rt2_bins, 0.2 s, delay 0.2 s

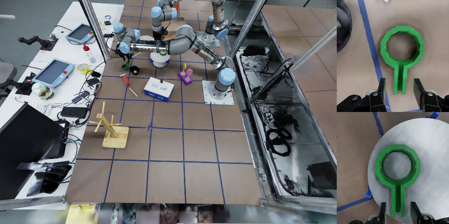R 543 -15 132, -1 0 -100, 33 94 -1, 36. L 824 80 52, 1 1 -100, 98 -19 1, 42. Camera 467 1124 1014, -4 -47 -88, -100 -2 5

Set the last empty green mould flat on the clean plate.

0 128 128 128 128 128 128 151 128 128 128 128 128 128 133
